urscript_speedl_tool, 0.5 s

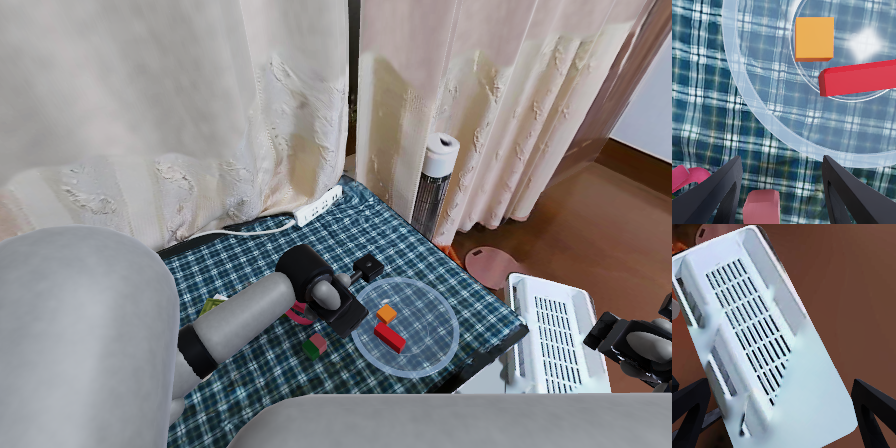R 505 574 250, 45 79 43, 70 0 -72, 89. L 15 598 337, 28 93 24, 64 0 -76, 50. Base. Camera 681, -1 71 71, 100 1 0

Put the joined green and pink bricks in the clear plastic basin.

speedl(in_tool([0.000, 0.000, 0.000, 0.00, 0.00, 0.00]), a=5) # right
rq_move(3) # right
speedl(in_tool([-0.089, -0.027, -0.022, 0.00, 0.04, 0.01]), a=5) # left
rq_move(112) # left
set_base([0.000, 0.000, 0.000])
